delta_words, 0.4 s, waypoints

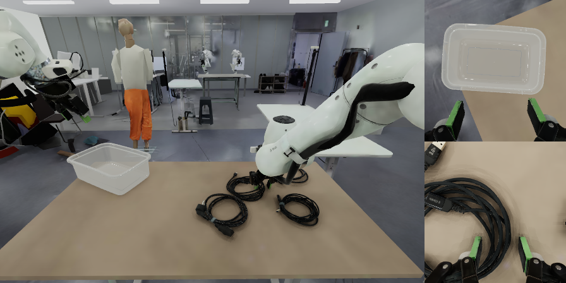R 218 522 680, -5 96 26, 98 0 18, 50. L -489 226 682, 14 91 38, 94 0 -34, 83. Camera 535, 0 41 91, 100 0 0

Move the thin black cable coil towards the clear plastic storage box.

R up 1 away 1 tipaway 0 close 50 L right 0 tipaway 0
